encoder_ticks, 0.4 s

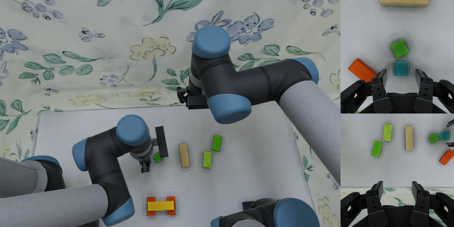R joints -168 -102 122 -110 -90 192, 344 -102 220, 0 0 -100, 0 100 0, 50. L joints -249 -95 149 -144 -90 13, 229 80 48, 0 -1 -100, -99 -13 1, 50. Camera 9 -10 931, 40 0 -92, -5 -100 -2
134,887,3438,796,1026,4229,50,-788,967,3739,411,1021,2199,50

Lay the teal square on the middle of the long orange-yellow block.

134,887,3438,796,1026,4229,50,-788,999,3747,373,1021,2199,50
